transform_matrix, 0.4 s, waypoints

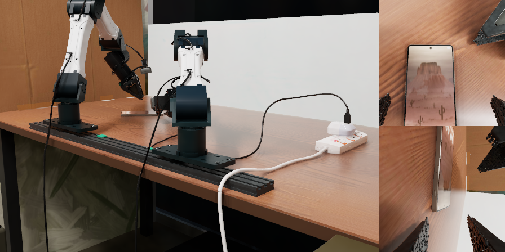R 412 274 37, 16 93 -32, 7 31 95, 40. L 387 384 75, 40 -44 -80, -67 -74 7, 101. Camera -659 -873 286, 71 68 -20, 69 -72 0
right matrix: -0.985 0.066 0.157 0.412 0.170 0.312 0.935 0.274 0.013 0.948 -0.319 0.037; gripper: 0.040
left matrix: 0.621 -0.673 0.402 0.387 -0.515 -0.737 -0.439 0.384 0.591 0.065 -0.804 0.075; gripper: 0.101

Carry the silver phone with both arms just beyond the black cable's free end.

right matrix: -0.985 -0.007 0.173 0.414 0.161 0.331 0.930 0.281 -0.064 0.944 -0.325 0.065
left matrix: 0.620 -0.657 0.428 0.381 -0.544 -0.753 -0.369 0.403 0.565 -0.004 -0.825 0.074; gripper: 0.102
